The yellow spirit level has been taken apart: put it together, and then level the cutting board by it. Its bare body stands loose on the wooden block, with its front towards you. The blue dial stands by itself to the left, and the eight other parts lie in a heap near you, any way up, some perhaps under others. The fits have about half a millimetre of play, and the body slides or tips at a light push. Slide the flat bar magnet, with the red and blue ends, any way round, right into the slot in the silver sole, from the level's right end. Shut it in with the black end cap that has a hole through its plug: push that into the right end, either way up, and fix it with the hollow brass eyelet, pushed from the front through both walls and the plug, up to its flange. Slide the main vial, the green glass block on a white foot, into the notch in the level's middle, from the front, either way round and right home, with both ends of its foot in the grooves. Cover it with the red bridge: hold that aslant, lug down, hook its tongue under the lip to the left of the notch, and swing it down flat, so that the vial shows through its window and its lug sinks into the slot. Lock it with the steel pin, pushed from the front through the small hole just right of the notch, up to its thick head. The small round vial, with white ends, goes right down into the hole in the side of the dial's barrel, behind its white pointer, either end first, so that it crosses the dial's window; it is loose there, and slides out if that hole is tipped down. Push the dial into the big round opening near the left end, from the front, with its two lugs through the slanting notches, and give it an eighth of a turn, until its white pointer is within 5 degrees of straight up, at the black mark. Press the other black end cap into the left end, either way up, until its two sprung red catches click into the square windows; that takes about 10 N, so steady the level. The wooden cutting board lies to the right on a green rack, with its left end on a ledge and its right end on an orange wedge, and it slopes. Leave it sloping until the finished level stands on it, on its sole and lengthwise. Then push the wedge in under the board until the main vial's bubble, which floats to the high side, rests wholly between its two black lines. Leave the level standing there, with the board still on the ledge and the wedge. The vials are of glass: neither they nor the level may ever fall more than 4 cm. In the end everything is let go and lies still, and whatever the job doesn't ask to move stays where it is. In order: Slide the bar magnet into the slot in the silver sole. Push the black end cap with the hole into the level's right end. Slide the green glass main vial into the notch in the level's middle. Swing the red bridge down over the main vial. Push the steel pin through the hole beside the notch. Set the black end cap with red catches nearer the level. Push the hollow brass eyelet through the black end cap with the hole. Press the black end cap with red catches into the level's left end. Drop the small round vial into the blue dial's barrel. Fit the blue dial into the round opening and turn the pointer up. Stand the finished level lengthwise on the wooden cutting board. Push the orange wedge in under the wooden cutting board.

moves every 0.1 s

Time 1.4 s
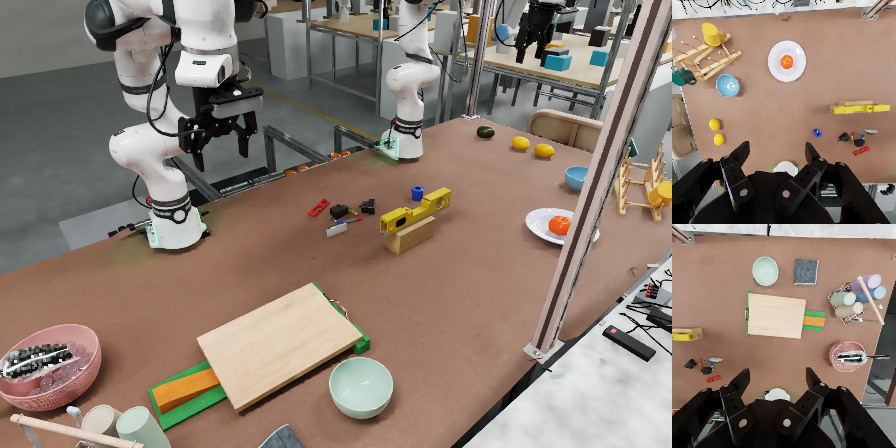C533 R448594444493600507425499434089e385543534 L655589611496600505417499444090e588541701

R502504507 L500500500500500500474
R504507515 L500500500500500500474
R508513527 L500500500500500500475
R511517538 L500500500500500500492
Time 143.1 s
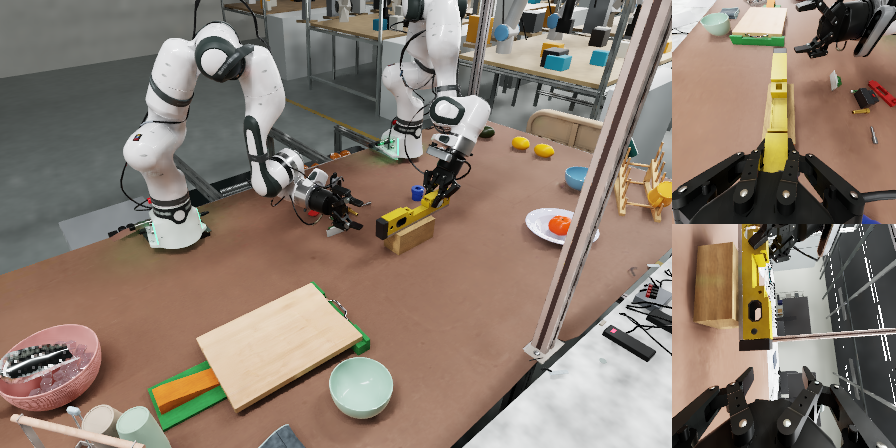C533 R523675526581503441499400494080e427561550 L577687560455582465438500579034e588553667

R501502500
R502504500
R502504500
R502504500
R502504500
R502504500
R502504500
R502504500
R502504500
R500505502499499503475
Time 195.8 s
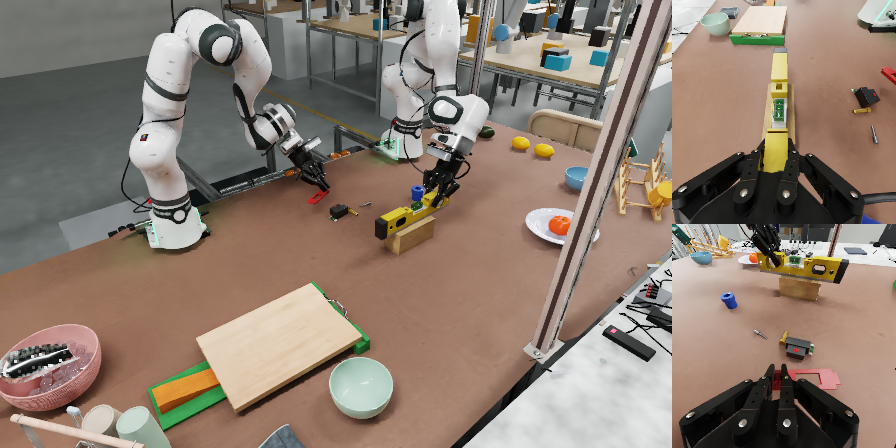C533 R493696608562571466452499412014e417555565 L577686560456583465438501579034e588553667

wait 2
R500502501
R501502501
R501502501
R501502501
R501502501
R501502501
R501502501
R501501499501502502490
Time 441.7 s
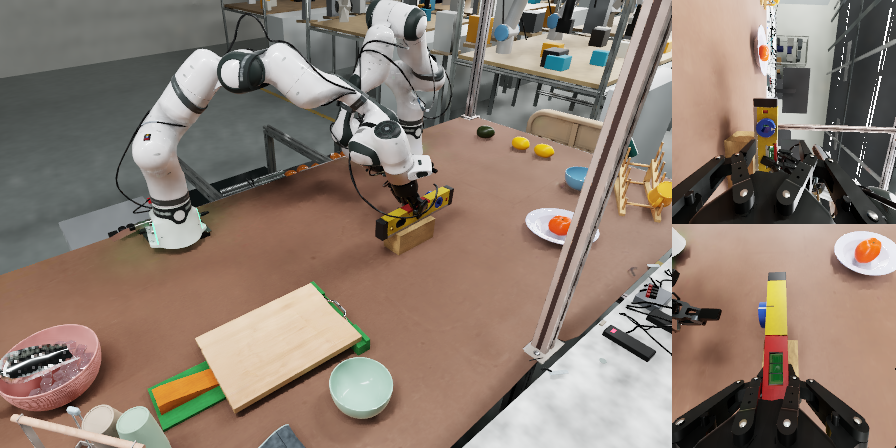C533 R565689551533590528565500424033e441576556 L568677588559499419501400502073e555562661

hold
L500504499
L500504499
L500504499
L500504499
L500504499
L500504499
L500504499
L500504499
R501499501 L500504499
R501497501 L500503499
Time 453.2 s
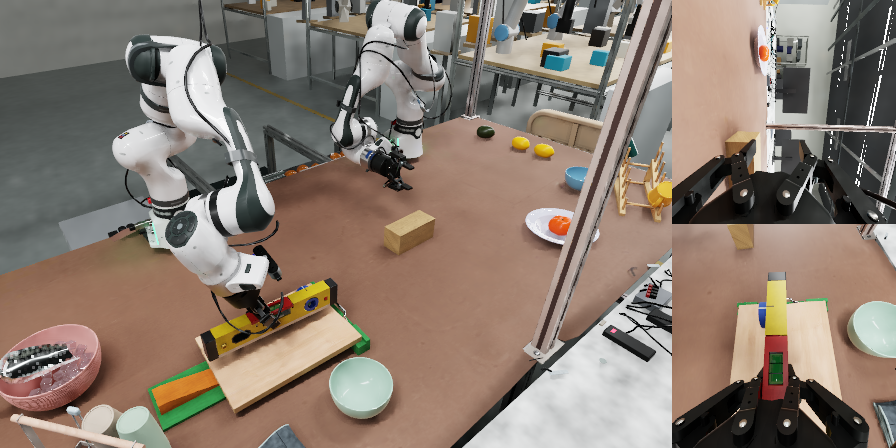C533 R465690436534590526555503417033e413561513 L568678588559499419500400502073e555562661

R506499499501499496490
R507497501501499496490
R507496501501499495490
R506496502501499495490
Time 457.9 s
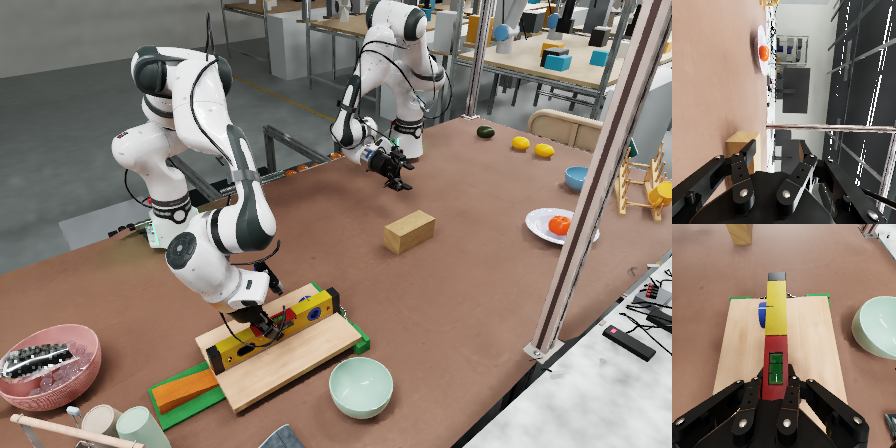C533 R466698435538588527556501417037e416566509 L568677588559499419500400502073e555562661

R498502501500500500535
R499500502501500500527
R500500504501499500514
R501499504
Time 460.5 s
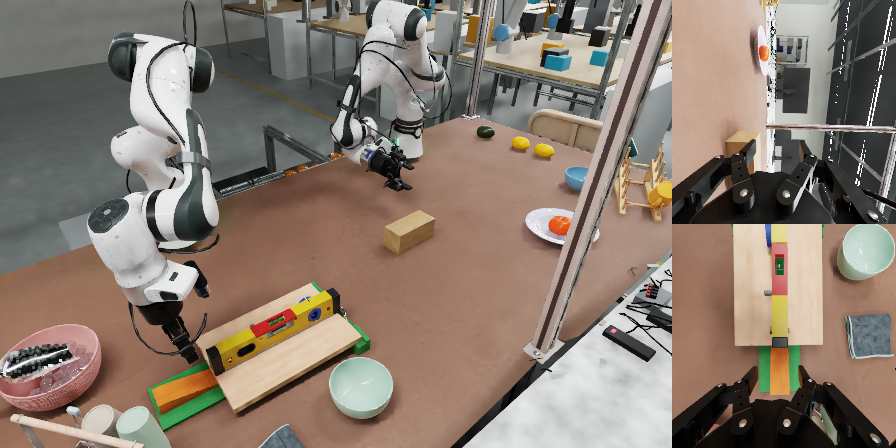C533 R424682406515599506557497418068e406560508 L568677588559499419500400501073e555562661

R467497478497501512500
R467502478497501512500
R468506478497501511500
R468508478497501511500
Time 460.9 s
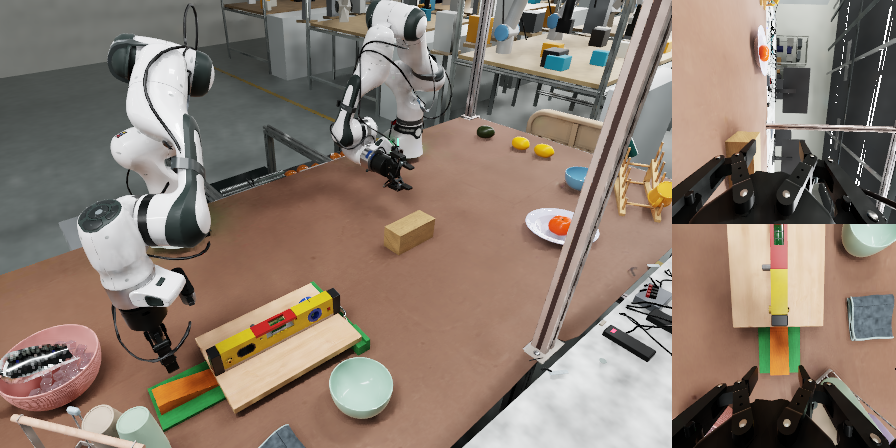C533 R415682401509600502557497418068e407561506 L568677588559499419500400501073e555562661

R473513482498500510500
R479515487499500509500
R485515490500499507500
R489513492500499506500
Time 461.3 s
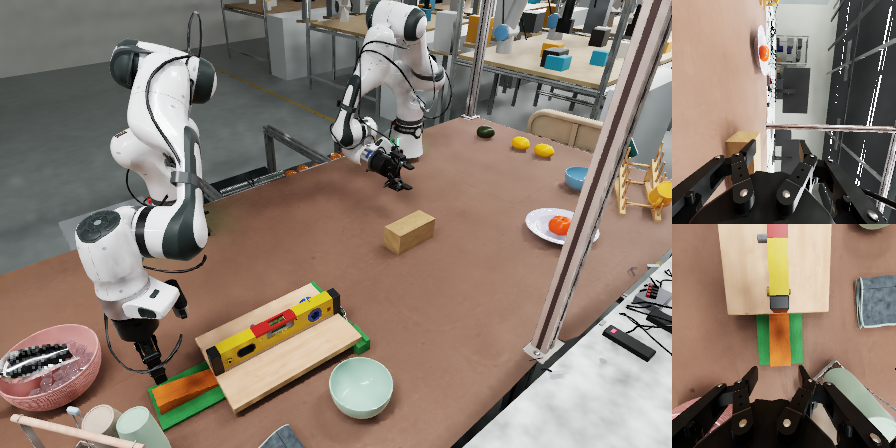C533 R410687398504600500556498417068e408564504 L568677588559499419500400501073e555562661

R492511493500499505500
R494506494500499504500
R496506495501498503500
R497506495
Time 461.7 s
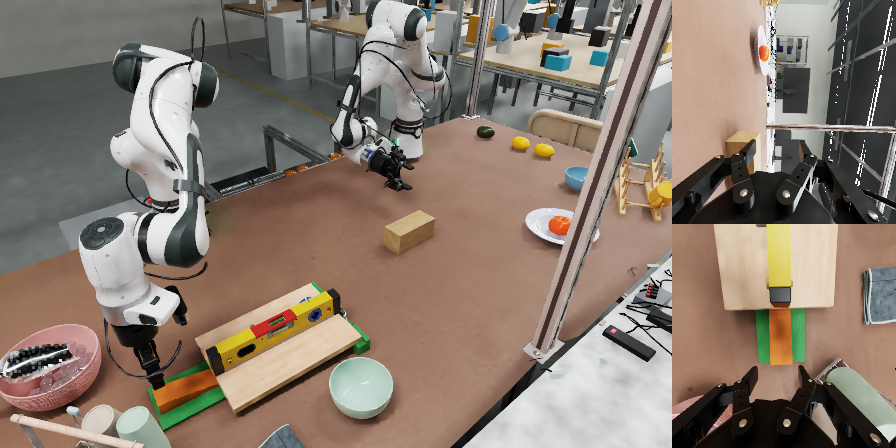C533 R409690398502600499556499417068e409565503 L568677588559499419500400501073e555562661

R498507495
R498507495
R499505495
R499503495
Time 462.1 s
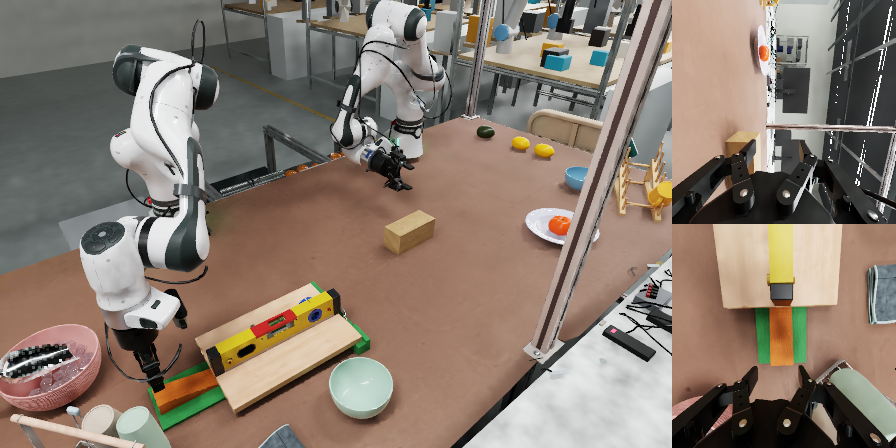C533 R408692398501600500556499417068e410566502 L568677588559499419500400501073e555562661

R500501495
R500500495
R500499495
R500499495
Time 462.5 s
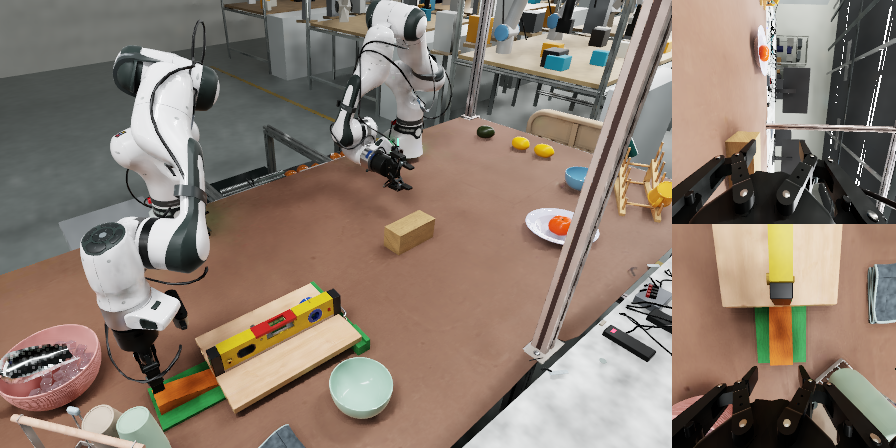C533 R408692397501600500556499417068e410567501 L568677588559499419500400501073e555562661

R500500496
hold
hold
hold
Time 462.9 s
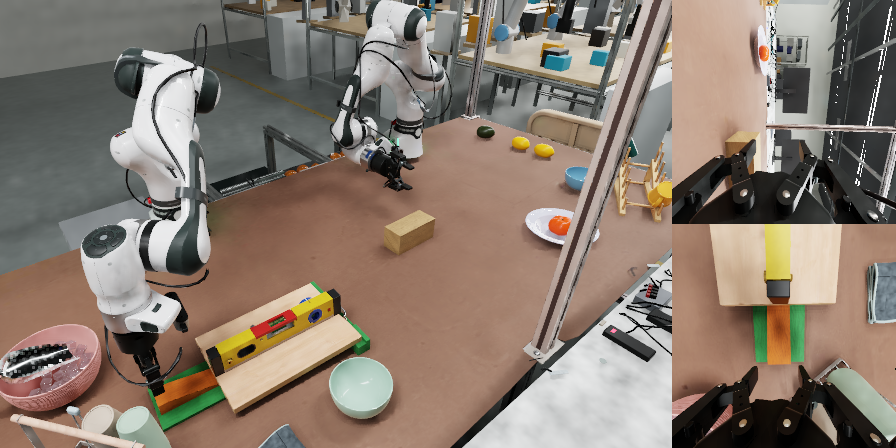C533 R408692396500600500557500418068e410568501 L568677588559499419500400501073e555562661

R499499502
R499498502
R499498502
R499498501
R499498501
R499498501
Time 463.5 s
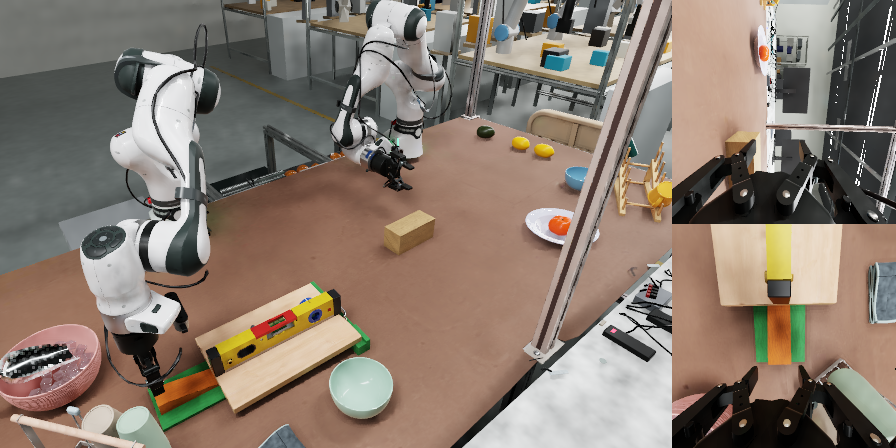C533 R408692396500600501557500418068e411568500 L568677588559499419500400501073e555562661

R500498501
R500498502
R501499502
R501499502
R501503502
R502507502
R503517503
R504527503
R503527503
R502530500
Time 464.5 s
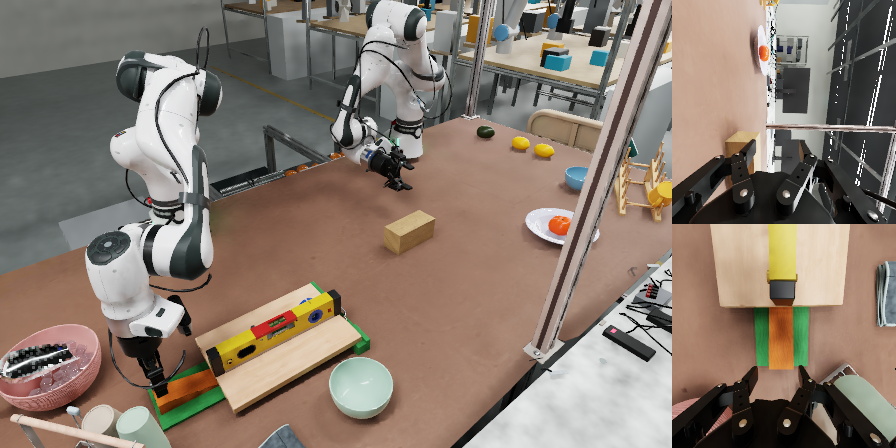C533 R409696397499600502558502418068e412569500 L568677588559499419500400501073e555562661

R501529498
R501528497498502499500
R501525496498502499500
R501522496498502499500
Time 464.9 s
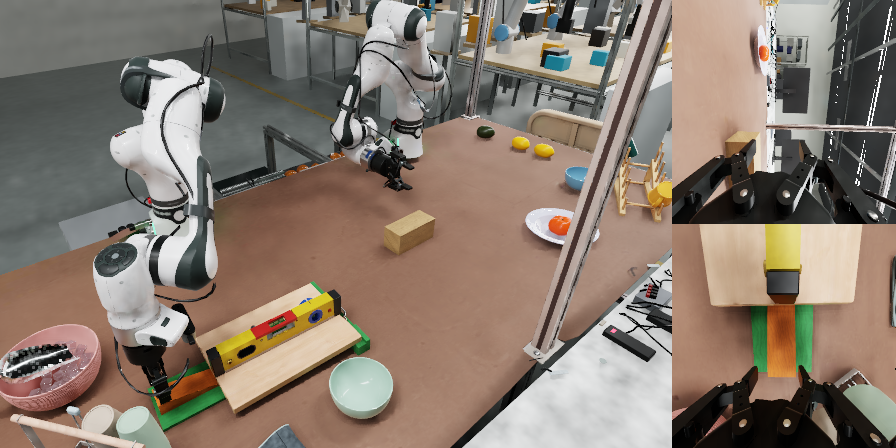C533 R409702398498600502557503418068e413572498 L568677588559499419500400501073e555562661

R501519495498501498500
R502518494497501498500
R502515494497501498500
R502515495
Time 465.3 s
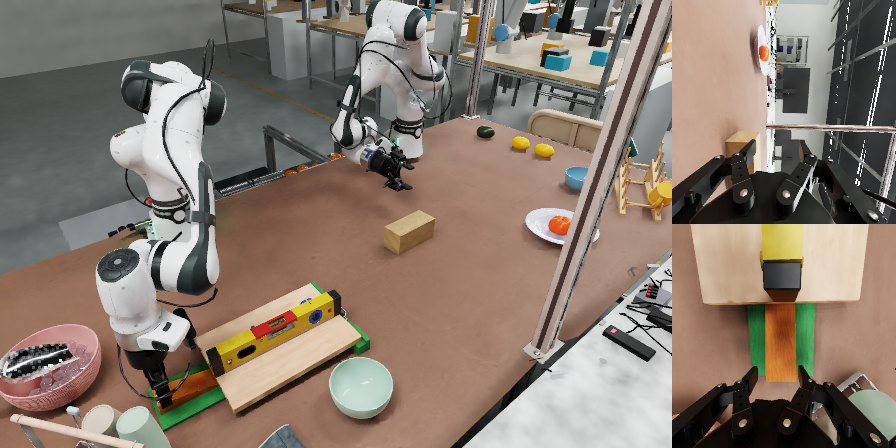C533 R409705398498600502557502418068e414574497 L568677588559499419500400501073e555562661

R501516495
R501514495
R501512495
R501510495
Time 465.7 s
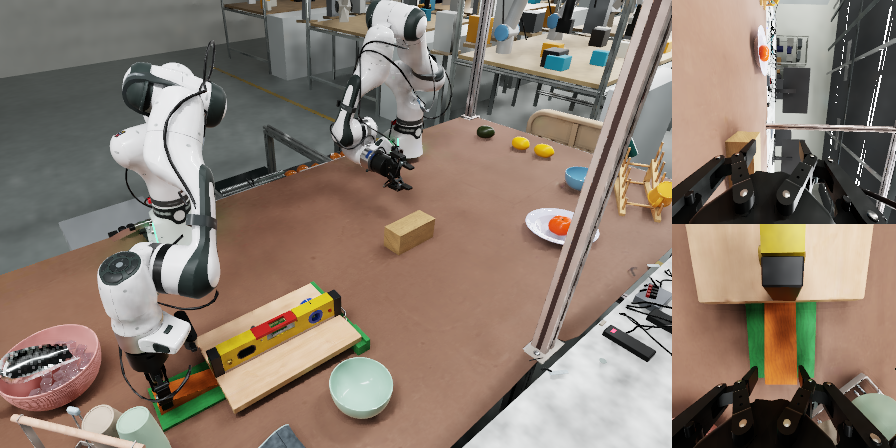C533 R409707398499600501557502418068e414575496 L568677588559499419500400501073e555562661

R502509495
R501507496
R500505497
R500502498
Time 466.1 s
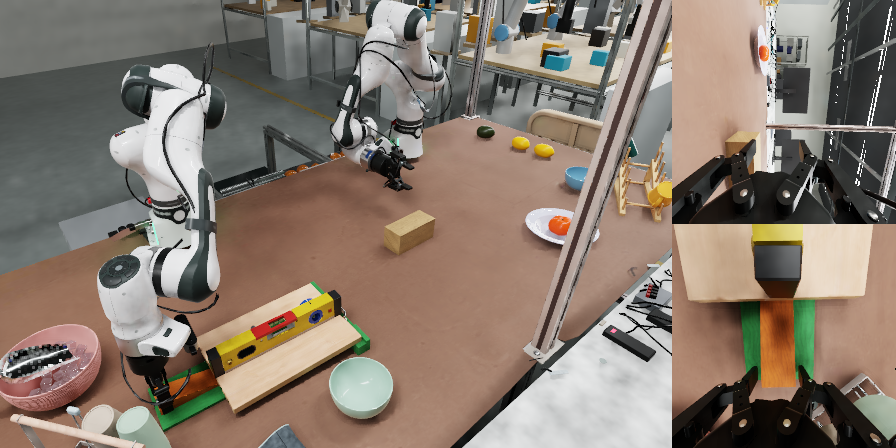C533 R409709397500600500556500417068e414576495 L568677588559499419500400501073e555562661

hold
hold
hold
hold
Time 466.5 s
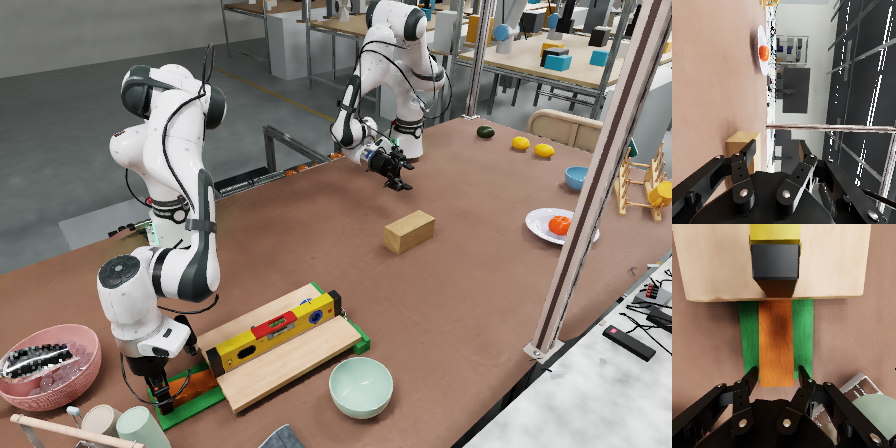C533 R409709397500600499556500417068e414576495 L568677588559499419500400501073e555562661

hold
hold
hold
R500500501501500500460
R500500501501500500460
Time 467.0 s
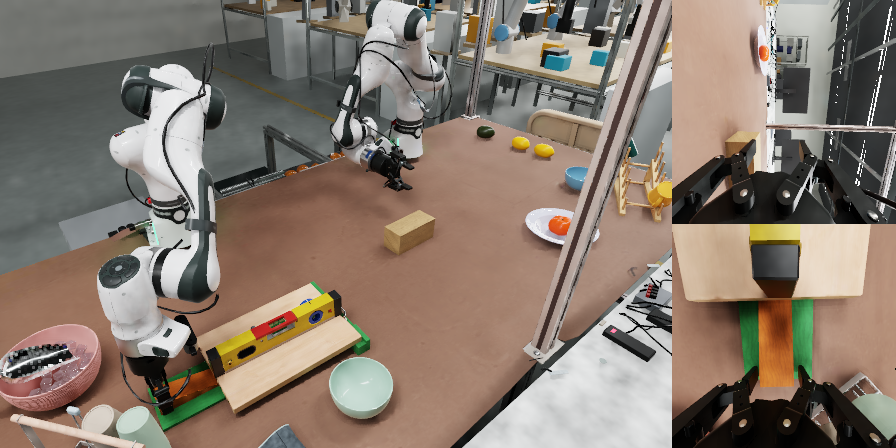C533 R409709396500600499556500417059e414576495 L568677588559499419500400501073e555562661

R500500501501500500460
R500500501501500500460
R500500501501500500460
R500500501501500500460
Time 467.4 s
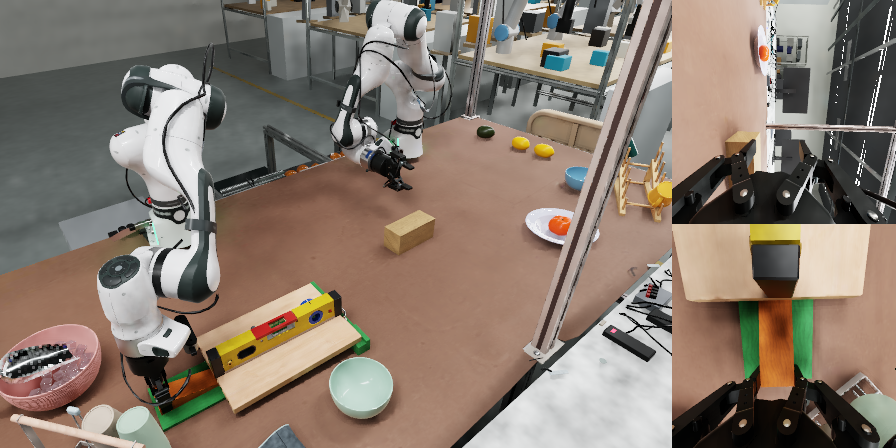C533 R409709396500600499556500417051e414576495 L568677588559499419500400501073e555562661

hold
hold
hold
hold
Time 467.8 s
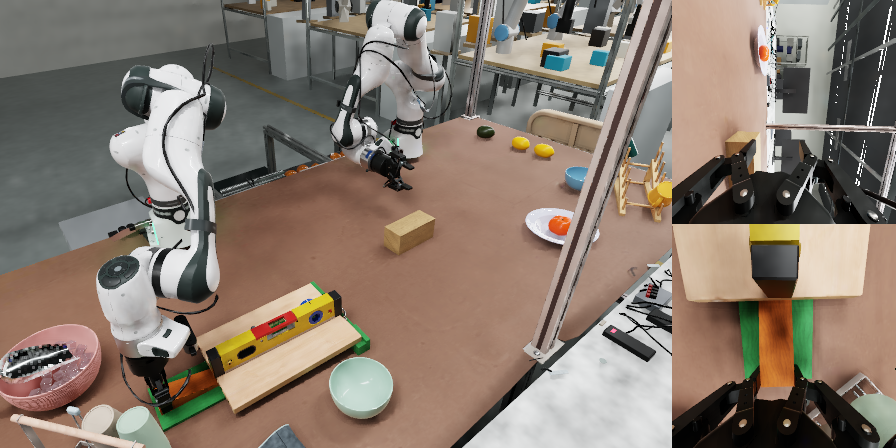C533 R409709397500600500556500417051e414576495 L568677588559499419500400501073e555562661

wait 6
R501499502
R502498502
R504498504
R506497505
R509497507
R511497509
R514497510
R516497512
R518497514
R520497516
R521497517
R521497518
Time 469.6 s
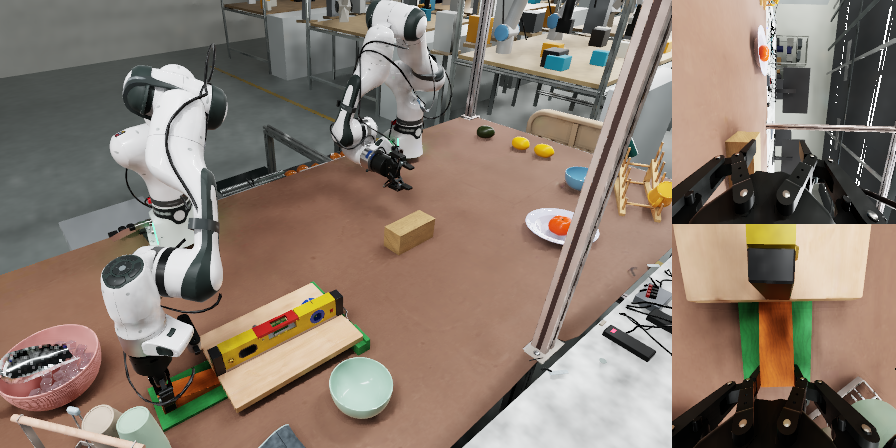C533 R411709397500600500557500418051e415576496 L568677588559499419500400501073e555562661

R522497519
R523497521
R524497522
R525496522
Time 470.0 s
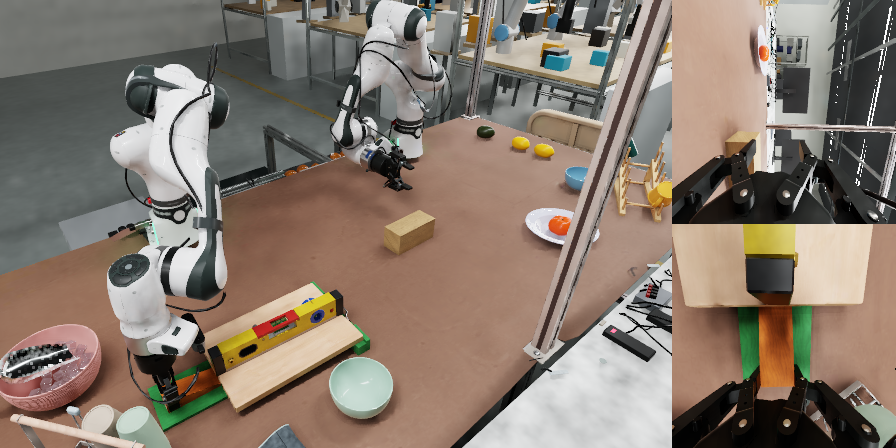C533 R413709398499600500558500418051e416576496 L568677588559499419500400501073e555562661

R525496523
R526496524
R526496525
R527496526
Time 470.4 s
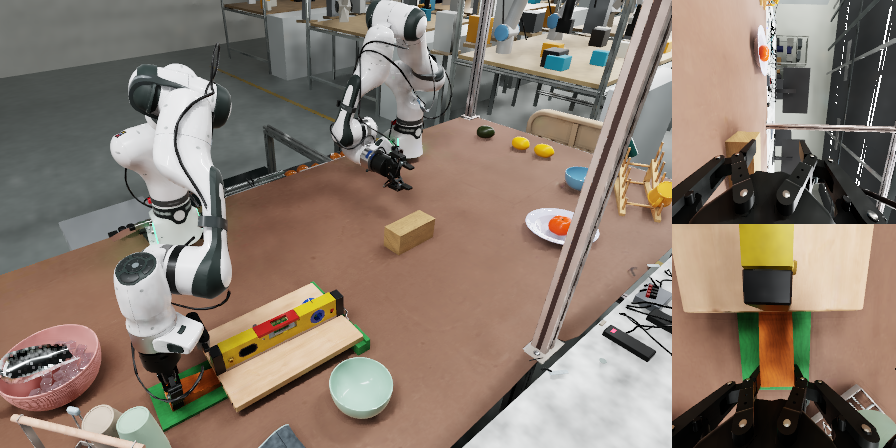C533 R415709399498600500557501418051e417576497 L568677588559499419500400501073e555562661

R526496525
R526496525
R526496526
R525496525
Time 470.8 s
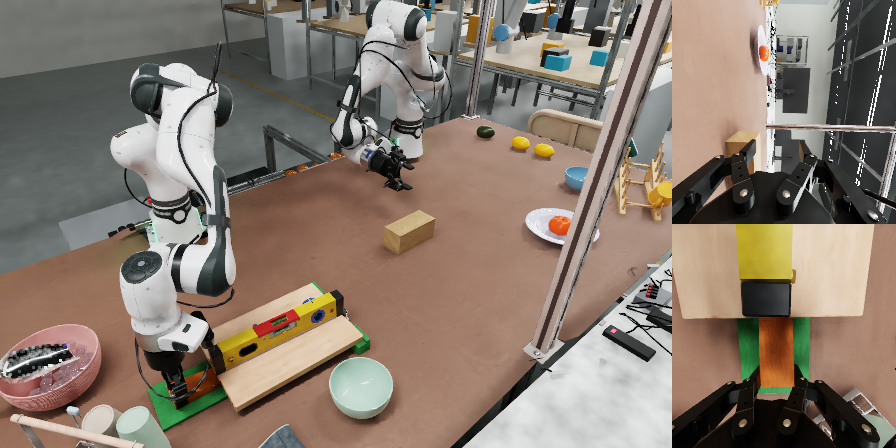C533 R416709400498600499557501418051e417576498 L568677588559499419500400501073e555562661

R524496525
R523496524
R521496523
R521496523
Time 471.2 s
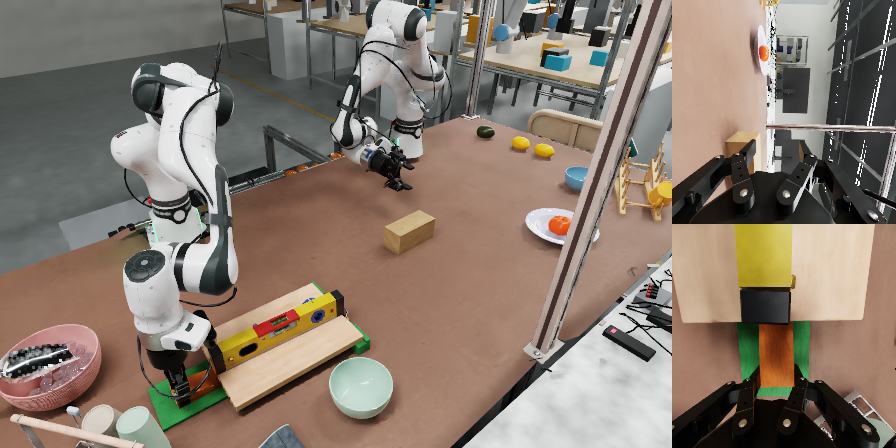C533 R417709400498600499557501418051e418575499 L568677588559499419500400501073e555562661

R520496522
R520496522
R520496522
R520496522
R519496522
R519496522
R519496522
R519496522
R519496522
R519496522
R519496522
R519496522
R519496522
R518496522
R518496521
R518496521
R518496521
R500500500500500500490
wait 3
R501499501
R502499502
R504497504
R506496506
R508495508
R510494510
R512493512
R514493514
R516493516
R518493517
R519493519
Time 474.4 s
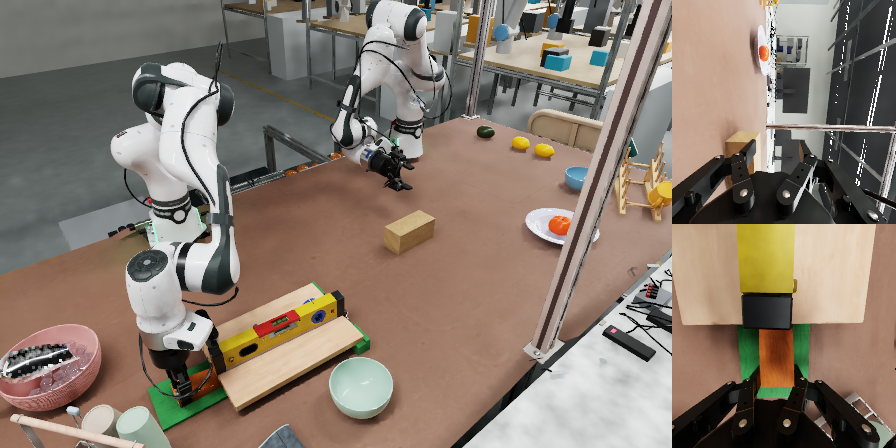C533 R418709401498600500557501418051e418575499 L568677588559499419500400501073e555562661

R521492521
R522492522
R523492524
R523492525
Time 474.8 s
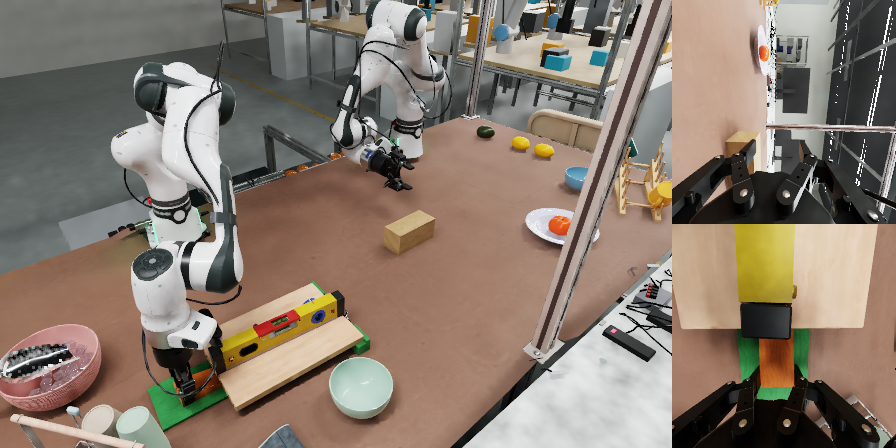C533 R420709401497600499558501418051e419575500 L568677588559499419500400501073e555562661

R523491525
R522491524
R520491523
R518491522
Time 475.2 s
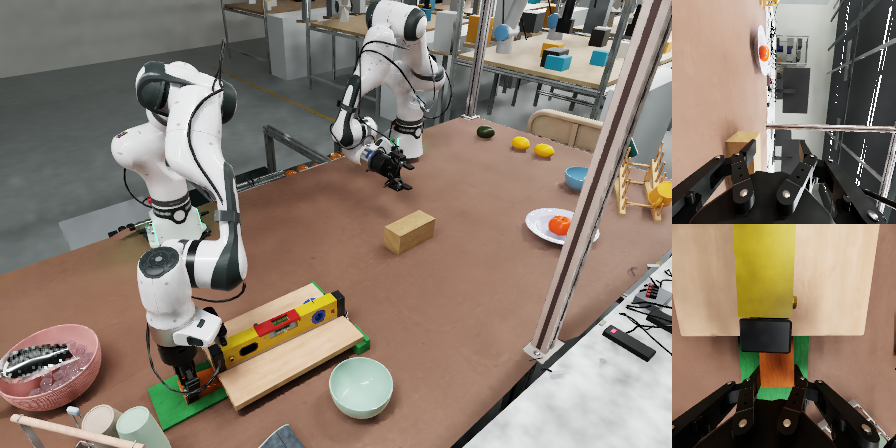C533 R421709402497600499558501418051e419575501 L568677588559499419500400501073e555562661

R517491521
R516491521
R516491520
R516491520
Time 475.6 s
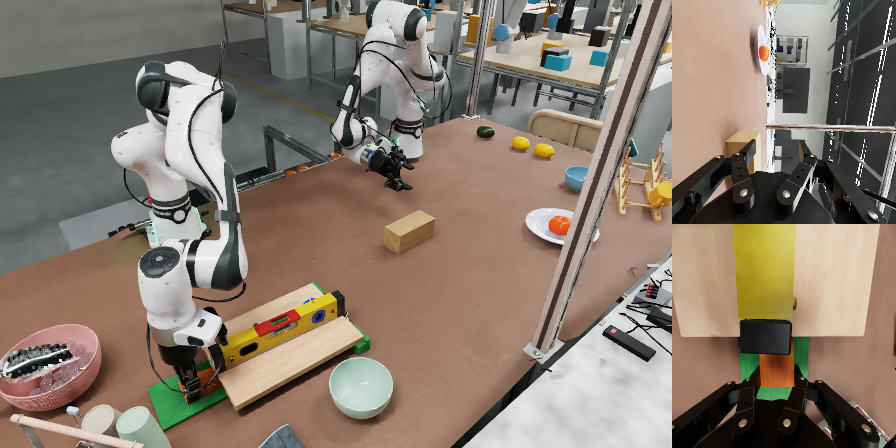C533 R421709403497600499558501418051e419575501 L568677588559499419500400501073e555562661

R516491520
R516491520
R516491520
R516491520
R516491520
R516491520
R516491520
R516491520
R516491520
R516491520
R500500500500500500490
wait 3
R501499501
R502498502
R505497505
R507495508
R510494511
R512493513
R514492515
R516492517
R518492519
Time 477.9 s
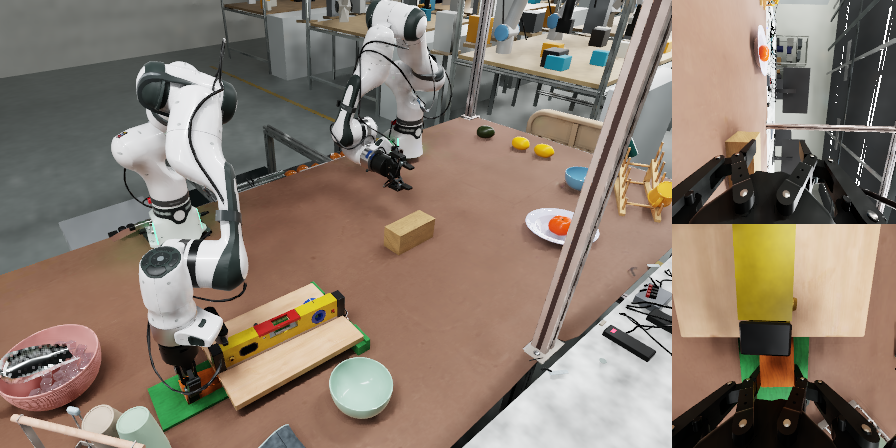C533 R422709403496600499558502419051e420575501 L568677588559499419500400501073e555562661

R520491521
R521491522
R522491524
R522491524
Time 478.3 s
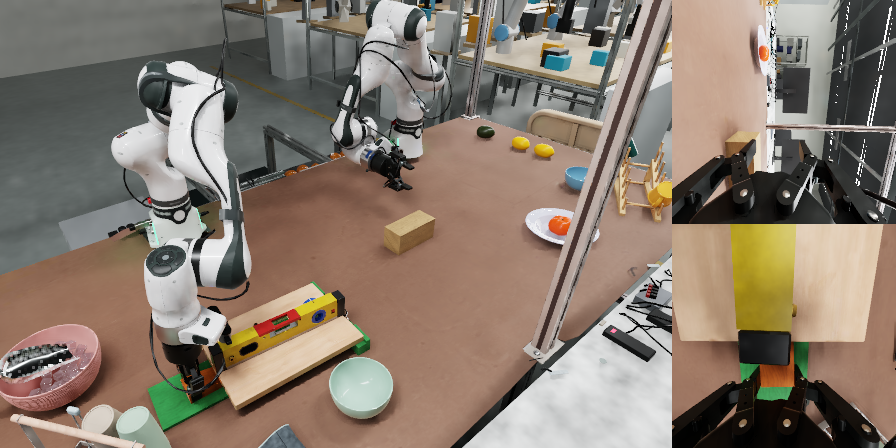C533 R423709403495600499558502419051e420575502 L568677588559499419500400501073e555562661

R522490525
R520490524
R519490523
R517490521
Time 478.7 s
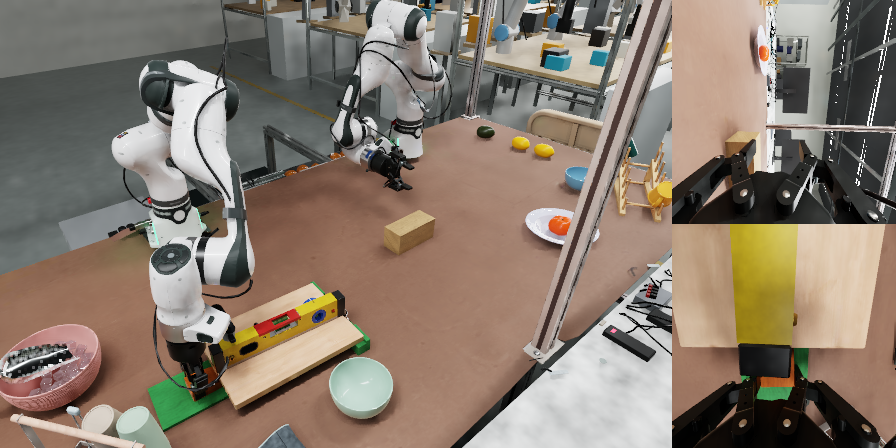C533 R424709404495600498558502419051e421574502 L568677588559499419500400501073e555562661

R515491520
R513492516
R510493513
R508495510
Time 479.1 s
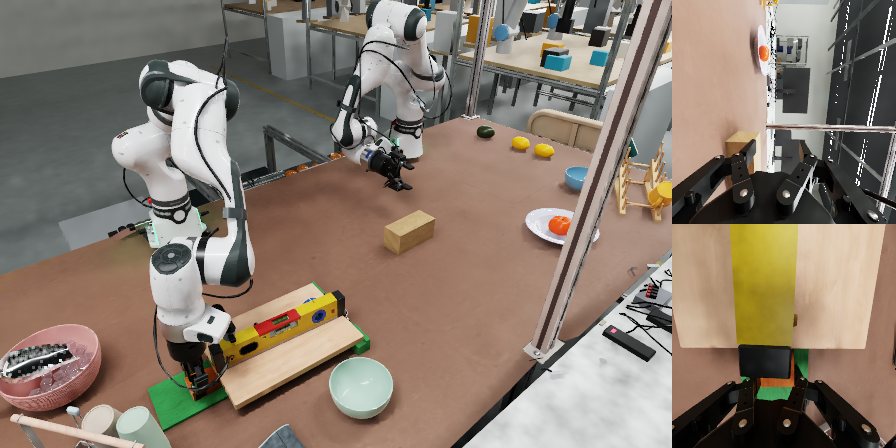C533 R424709404495600498558502419051e421574502 L568677588559499419500400501073e555562661

R506496508
R505496506
R503497504
R501498502
R500499500
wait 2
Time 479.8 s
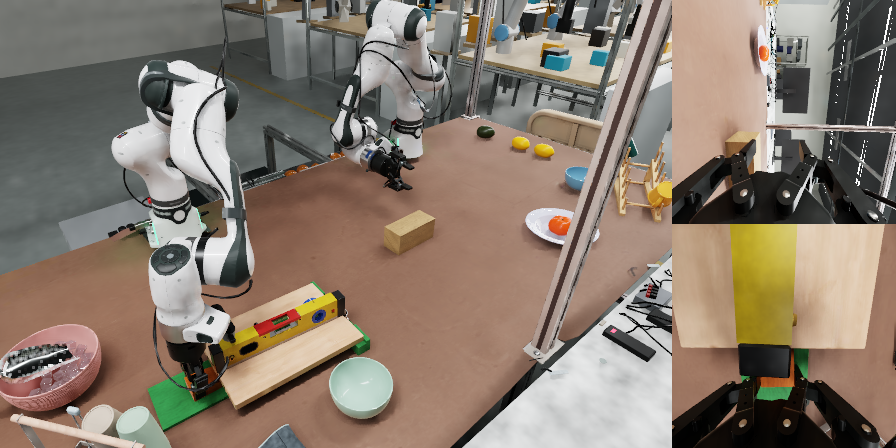C533 R424709405495600499558502419051e420574502 L568677588559499419500400501073e555562661

hold
hold
hold
hold
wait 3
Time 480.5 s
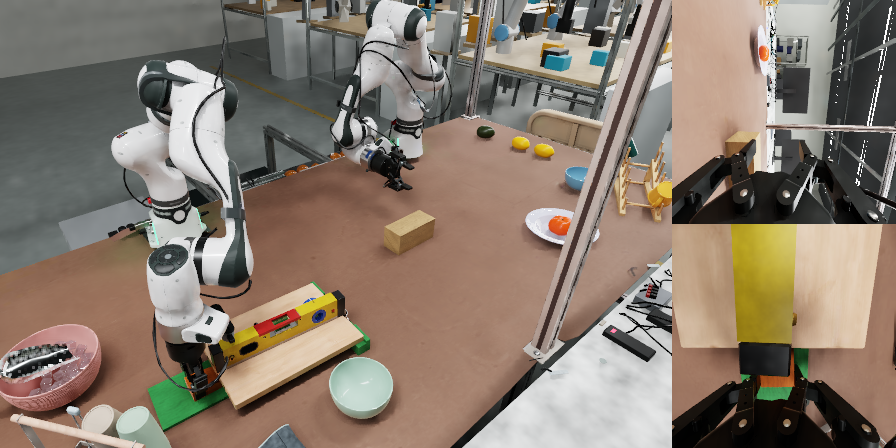C533 R424709405496600500558502419051e420574502 L568677588559499419500400501073e555562661

hold
hold
hold
hold
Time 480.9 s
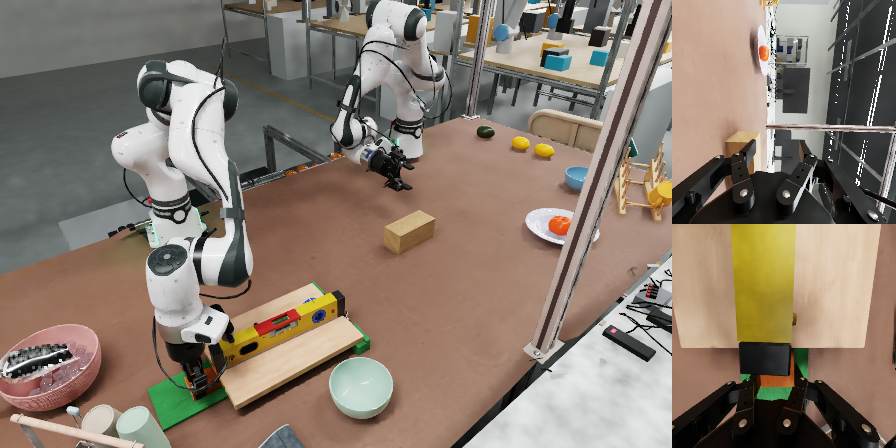C533 R424709405497600500558502418051e420574502 L568677588559499419500400501073e555562661

R500499500500500500517
R500499500500500500517
R500500500500500500517
R500500500500500500513
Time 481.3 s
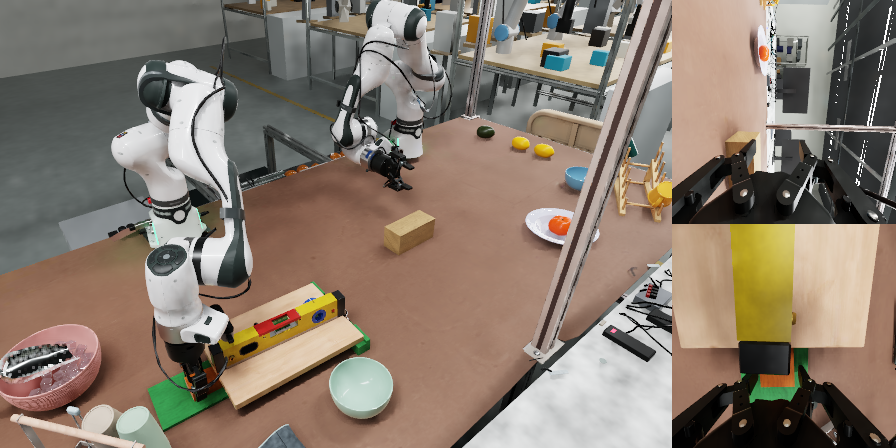C533 R424709404497600500557501418068e420574502 L568677588559499419500400501073e555562661

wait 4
R501497500
R500494500
R499486499
R498477499
R496465498
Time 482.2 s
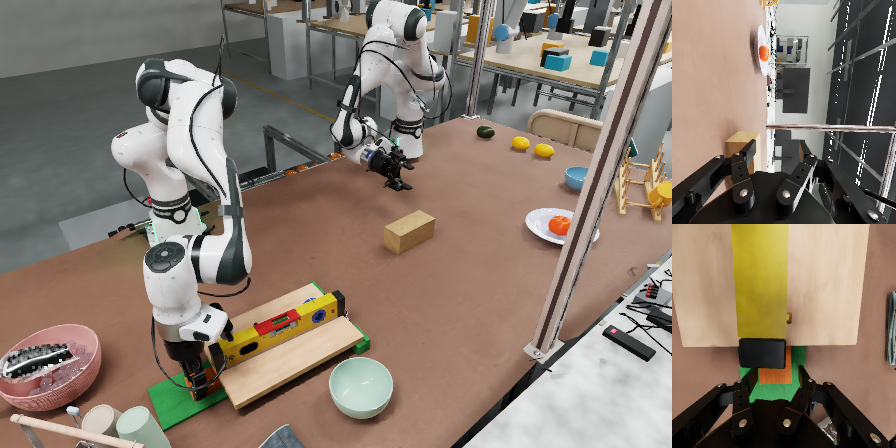C533 R425707404498600499557500418068e419573502 L568677588559499419500400501073e555562661

R493455500
R491446501
R490441503502499502500
R499445510503500500500
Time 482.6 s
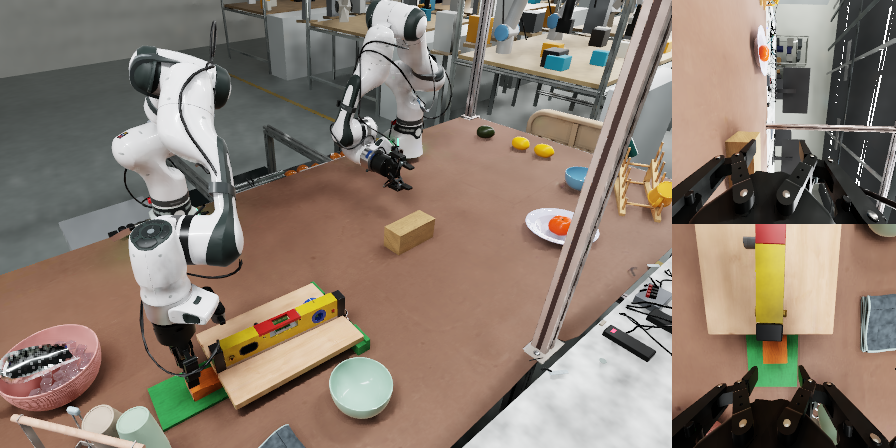C533 R424692401500600498559499419068e415567506 L568677588559499419500400501073e555562661

R508452516505501499500
R521467525506502497500
R529480530507503496500
R532490532507503495500
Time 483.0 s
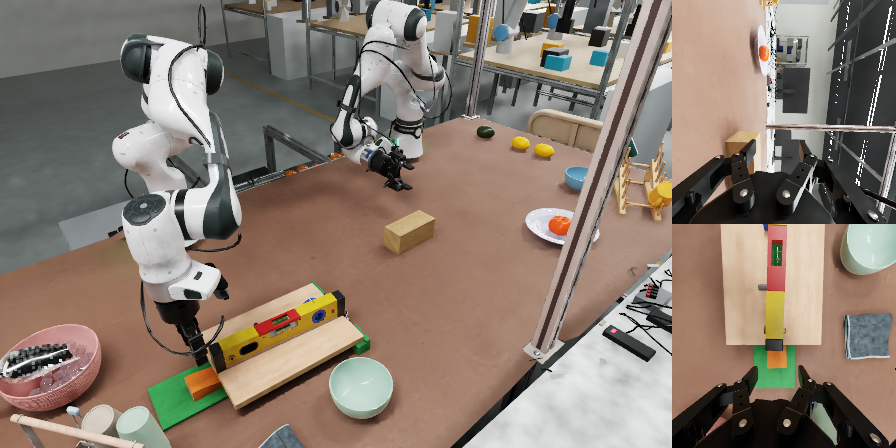C533 R431682406506600503558499419068e411561510 L568677588559499419500400501073e555562661

R536496534508503494500e492491508
R539497534508503493500
R540496534508504491500
R529495526507504493500
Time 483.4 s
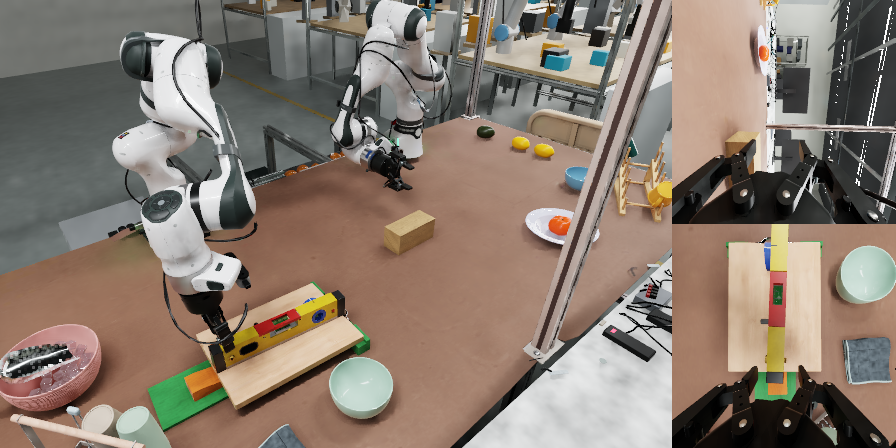C533 R443682415514599508558499419068e410559512 L568677588559499419500400501073e555562661

R528494526507504493500
R529494527508504492500
R535494530508504491500
R528495525507503493500
